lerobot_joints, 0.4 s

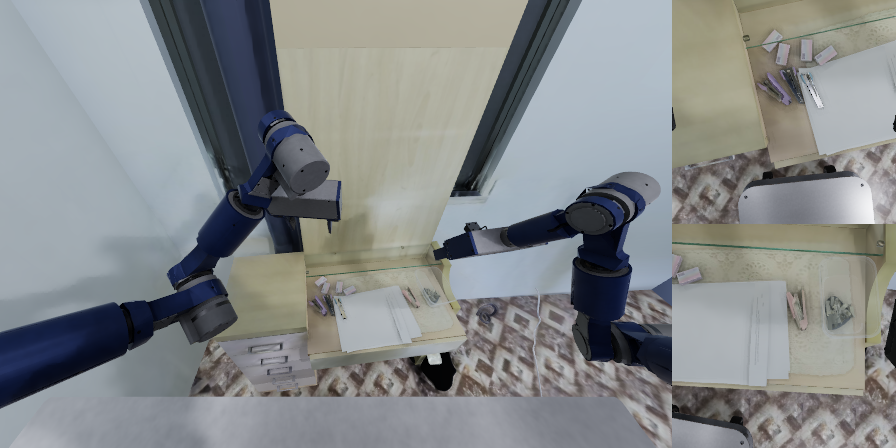R joints -54 63 86 -131 41 124 21, 512 -310 452, 54 10 -84, 17 -98 0, 86. L joints -142 -119 138 -88 -7 124 -53, 546 59 514, 41 -5 -91, -11 -99 0, 86. Torso joints 646. Base. Camera 117 0 897, 75 0 -66, 0 -100 0
{"right_j1.pos": -54.3, "right_j2.pos": 63.0, "right_j3.pos": 85.6, "right_j4.pos": -131.1, "right_j5.pos": 40.8, "right_j6.pos": 124.4, "right_j7.pos": 21.0, "right_grip.pos": 100, "left_j1.pos": -142.4, "left_j2.pos": -118.6, "left_j3.pos": 138.5, "left_j4.pos": -87.9, "left_j5.pos": -6.7, "left_j6.pos": 124.5, "left_j7.pos": -52.8, "left_grip.pos": 100, "t1.pos": 646.1, "forward.pos": 0.0, "left.pos": 0.0, "turn_left.pos": 0.0}

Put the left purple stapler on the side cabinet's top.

{"right_j1.pos": -54.3, "right_j2.pos": 63.0, "right_j3.pos": 85.7, "right_j4.pos": -131.1, "right_j5.pos": 40.8, "right_j6.pos": 124.4, "right_j7.pos": 21.0, "right_grip.pos": 100, "left_j1.pos": -142.4, "left_j2.pos": -118.6, "left_j3.pos": 138.5, "left_j4.pos": -87.9, "left_j5.pos": -6.7, "left_j6.pos": 124.4, "left_j7.pos": -52.8, "left_grip.pos": 100, "t1.pos": 646.1, "forward.pos": 20.2, "left.pos": -0.3, "turn_left.pos": 0.1}
